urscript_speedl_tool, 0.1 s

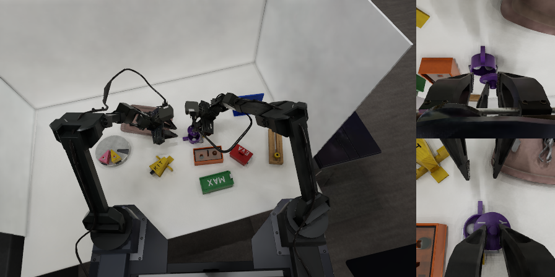R -67 880 520, -61 79 -7, -11 0 99, 12. L -149 868 494, 66 75 9, -13 -1 99, 30. Camera 942, -1 88 47, 100 1 0

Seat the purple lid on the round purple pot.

speedl(in_tool([-0.015, -0.020, 0.016, 0.00, 0.00, 0.00]), a=5) # right
rq_move(245) # right
speedl(in_tool([0.006, 0.005, -0.006, 0.00, 0.00, 0.00]), a=5) # left
rq_move(143) # left
